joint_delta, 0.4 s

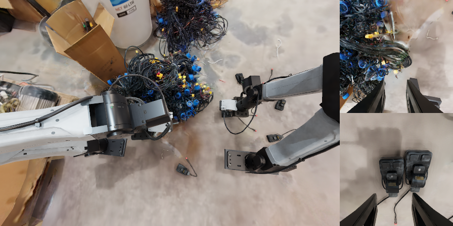R joints 3 118 40 -14 0 -88, 249 -312 72, -2 0 -100, 100 1 -2, 48. L joints -68 80 56 -62 -5 14, 103 109 280, 11 -3 -99, -98 -15 -10, 31. Camera 49 -2 738, 23 7 -97, 10 -99 -4

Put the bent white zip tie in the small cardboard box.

R500500500500500500499 L420577423625517435501
